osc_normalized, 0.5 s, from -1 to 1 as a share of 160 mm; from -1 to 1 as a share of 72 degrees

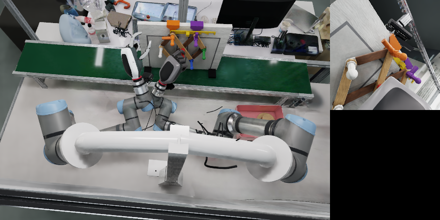R 669 -25 467, 94 -33 -8, 0 -22 98, 13, tips -36 115 196, -34 144 197, -24 122 123, -46 121 109, -64 115 91. L 595 181 673, 53 -64 56, 33 76 56, 52, tips 39 97 200, 35 163 201, 26 121 119, 47 120 105, 66 113 87. Camera -203 24 1623, 40 3 -92, 8 -100 0

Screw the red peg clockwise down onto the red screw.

[0.000, 0.002, -0.003, 0.002, 0.003, -0.003, 1.00, 0.000, 0.000, 0.000, 0.000, 0.000, 0.000, 0.000, 0.000, 0.000, 0.000, 0.000, 0.000, 0.000, 0.000, 0.000, 0.000, 0.000, 0.000, 0.000, 0.000, 0.000, -0.19, 0.000, 0.000, 0.000, 0.000, 0.000, 0.000, 0.000, 0.000, 0.000, 0.000, 0.000, 0.000, 0.000, 0.000, 0.000]
